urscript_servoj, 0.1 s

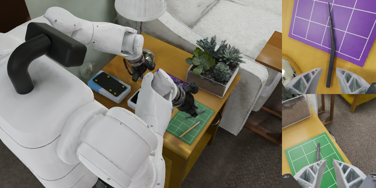R joints -73 -91 60 -83 55 30 -71, 524 -128 106, 56 -31 -77, -48 -88 0, 18. L joints 20 -67 21 -46 -38 31 -27, 597 194 40, 34 1 -94, -89 -31 -33, 22. Camera -199 -396 1089, 51 38 -77, 60 -80 0
servoj([-1.2717, -1.5837, 1.0525, -1.4417, 0.9545, 0.5201, -1.2478]) # right
rq_move(212) # right
servoj([0.3571, -1.1725, 0.3658, -0.7969, -0.6565, 0.5368, -0.4664]) # left
rq_move(202) # left

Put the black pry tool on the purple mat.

rq_move(209) # right
servoj([0.3618, -1.1655, 0.3662, -0.7470, -0.6653, 0.4941, -0.5064]) # left
